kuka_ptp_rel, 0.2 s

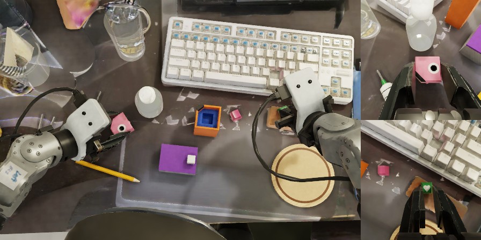R joints -33 -50 22 -8 56 66 1, 303 -167 41, 43 26 -86, 51 -86 0, 13. L joints 6 55 -9 -22 -29 25 -27, 237 130 37, 52 -62 -59, -75 -66 3, 35. Camera 100 0 729, 23 3 -97, 14 -99 0

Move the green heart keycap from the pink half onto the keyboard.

R: PTP_REL {A1 -0.19, A2 1.81, A3 -1.39, A4 -1.17, A5 0.68, A6 2.78, A7 -2.73}
R: GRIP(0.0)
L: GRIP(0.0)
